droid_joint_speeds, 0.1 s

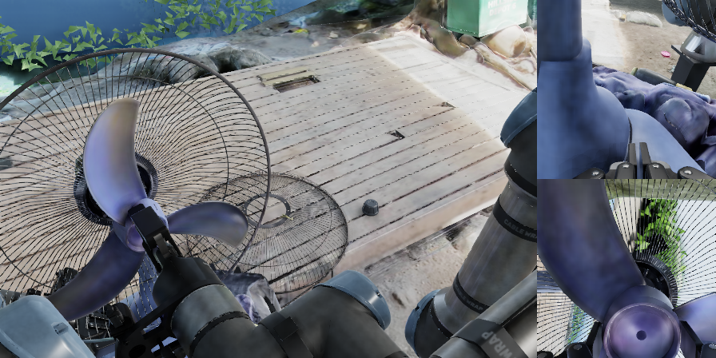R joints 1 -79 -113 -85 7 -1, 394 57 550, 99 0 -12, 12 14 98, 68. L joints -80 -116 -102 -99 44 132, 476 98 208, -38 -80 -47, -93 31 21, 7. Camera -86 167 1065, 62 -39 -67, -53 -84 0

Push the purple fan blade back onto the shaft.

[-0.03, -0.03, -0.05, 0.32, 0.00, -0.25, 0.68, 0.00, 0.00, 0.00, 0.00, 0.00, 0.00, 0.93]
